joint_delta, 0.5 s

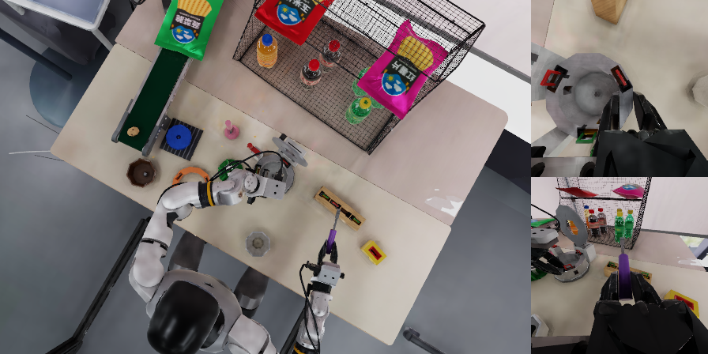R joints 25 -53 -24 -38 58 24 3, 278 -232 152, 92 22 -31, 24 -97 0, 16. L joints -71 24 -55 18 -22 60 -47, 333 -20 52, 12 -45 -88, -97 -24 0, 17. Camera 263 -42 1268, 8 4 -100, 47 -88 0

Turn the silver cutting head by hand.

R500500500500500500500484 L544390652495479694719483
